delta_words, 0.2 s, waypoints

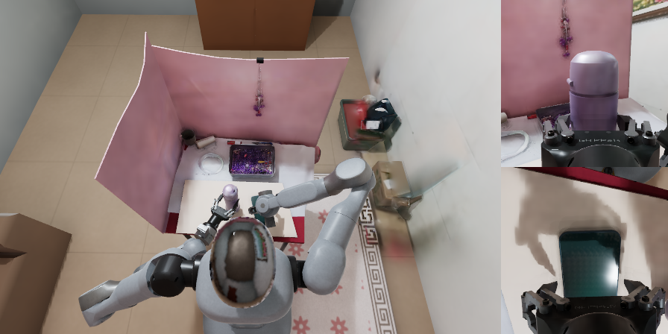R 57 1277 430, -5 96 26, -98 -1 -19, 98. L -85 1129 446, 49 14 86, 87 0 -49, 69. Camera 1294, 0 88 47, 100 0 0

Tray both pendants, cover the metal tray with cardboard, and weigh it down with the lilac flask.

R down 8 away 3 tipaway 0 close 27 L right 0 close 41
